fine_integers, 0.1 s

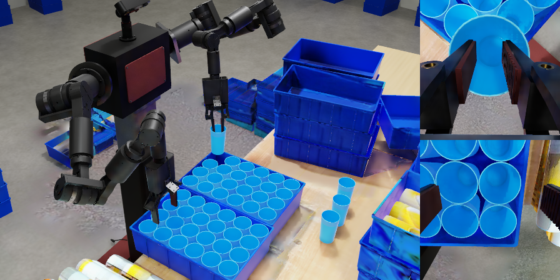R 446 -430 195, 3 1 -100, 2 -100 -1, 86. L 348 28 225, 19 -16 -97, -77 -64 -5, 26. Camera 1207 -1295 1268, -46 68 -56, 83 56 0
44566,-42985,19524,-31311,-284,-437,8560,34752,2847,22507,27645,-13087,3647,2555

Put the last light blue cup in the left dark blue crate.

44553,-42991,19532,-31312,-276,-430,8560,35081,2666,20846,27612,-13109,3670,3212
